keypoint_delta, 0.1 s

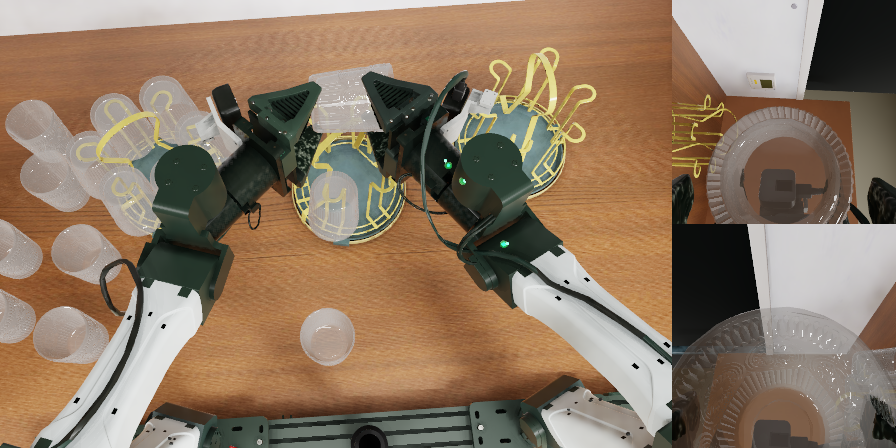R 32 577 361, -64 3 77, 2 100 -2, 77. L -39 577 346, 66 3 75, 1 -100 3, 84. Camera 903, -2 94 34, 100 2 0

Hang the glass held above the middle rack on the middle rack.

R501494498502534500499453504 L508492507496488499499497506
